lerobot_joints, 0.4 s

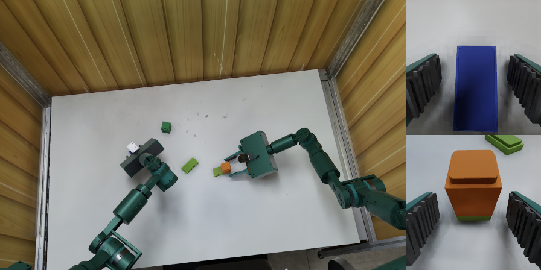R joints -67 85 97 -33 62 75 -120, 408 -91 25, -13 82 -56, 99 15 -1, 58. L joints 53 107 -69 -39 33 75 -86, 504 264 20, 42 32 -85, 60 -80 -1, 58. Camera 47 33 1385, 35 -2 -94, -11 -99 -2
{"right_j1.pos": -67.2, "right_j2.pos": 84.6, "right_j3.pos": 97.2, "right_j4.pos": -33.4, "right_j5.pos": 62.0, "right_j6.pos": 75.5, "right_j7.pos": -119.9, "right_grip.pos": 72, "left_j1.pos": 53.4, "left_j2.pos": 107.5, "left_j3.pos": -69.4, "left_j4.pos": -39.2, "left_j5.pos": 32.9, "left_j6.pos": 74.9, "left_j7.pos": -86.3, "left_grip.pos": 73}

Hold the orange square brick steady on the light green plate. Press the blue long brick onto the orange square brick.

{"right_j1.pos": -67.2, "right_j2.pos": 84.6, "right_j3.pos": 97.3, "right_j4.pos": -33.2, "right_j5.pos": 62.0, "right_j6.pos": 75.5, "right_j7.pos": -120.0, "right_grip.pos": 65, "left_j1.pos": 53.4, "left_j2.pos": 107.5, "left_j3.pos": -69.4, "left_j4.pos": -39.2, "left_j5.pos": 32.9, "left_j6.pos": 74.9, "left_j7.pos": -86.3, "left_grip.pos": 65}
